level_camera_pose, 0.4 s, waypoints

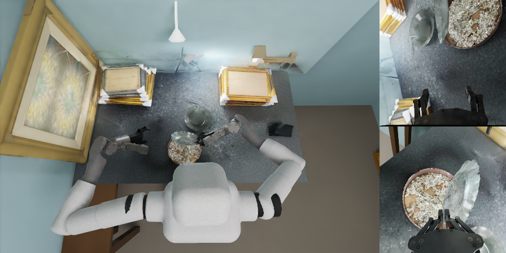R 37 1124 260, -78 59 -22, -49 -34 81, 3. L -249 1062 289, 55 74 39, -24 58 -78, 72. Camera 1259, 0 95 31, 100 1 0
R509781315422559478451466581003 L438765322555574539476558422072

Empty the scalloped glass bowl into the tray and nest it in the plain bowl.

R516785329428569500450448570000
